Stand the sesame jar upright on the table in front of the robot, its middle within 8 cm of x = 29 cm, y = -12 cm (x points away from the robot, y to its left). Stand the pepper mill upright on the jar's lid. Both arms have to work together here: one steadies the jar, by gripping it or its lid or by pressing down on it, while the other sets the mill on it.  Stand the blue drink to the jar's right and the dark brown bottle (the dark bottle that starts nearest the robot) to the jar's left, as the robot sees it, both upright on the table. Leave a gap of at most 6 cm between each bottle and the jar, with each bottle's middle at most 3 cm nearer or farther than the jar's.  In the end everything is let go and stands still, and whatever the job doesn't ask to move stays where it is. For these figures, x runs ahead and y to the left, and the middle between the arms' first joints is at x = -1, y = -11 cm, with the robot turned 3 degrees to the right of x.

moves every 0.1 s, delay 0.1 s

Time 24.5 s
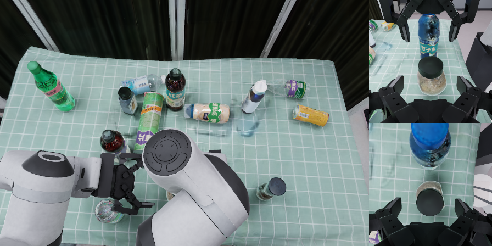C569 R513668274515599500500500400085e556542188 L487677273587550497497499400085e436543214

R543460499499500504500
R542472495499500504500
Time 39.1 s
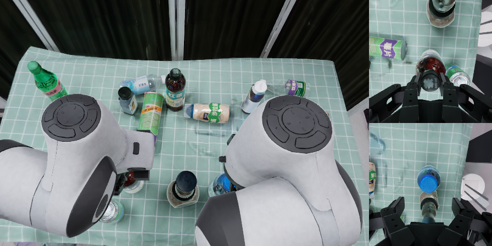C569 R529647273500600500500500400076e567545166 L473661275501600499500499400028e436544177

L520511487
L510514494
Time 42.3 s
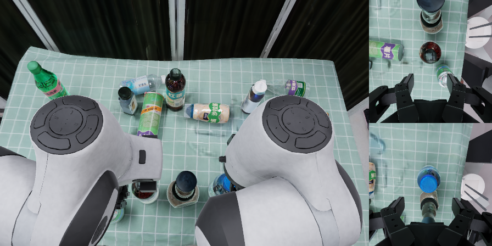C569 R529647273500600500500500400076e567545166 L472648273501600500501500400054e433547165

hold
hold
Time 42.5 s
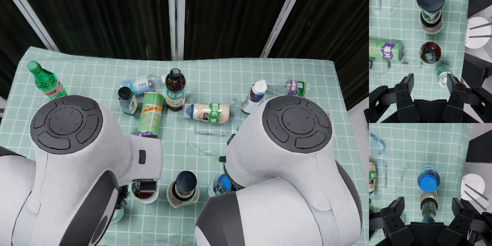C569 R529647273500600500500500400076e567545166 L471648273501600500501500400054e433547165

hold
hold
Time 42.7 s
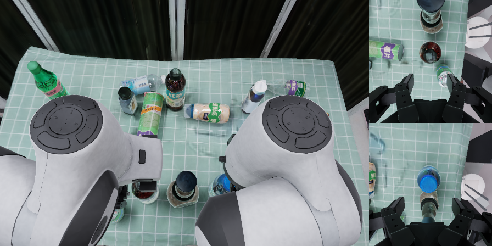C569 R529647273500600500500500400076e567545166 L471648273501600500501500400054e433547165

done
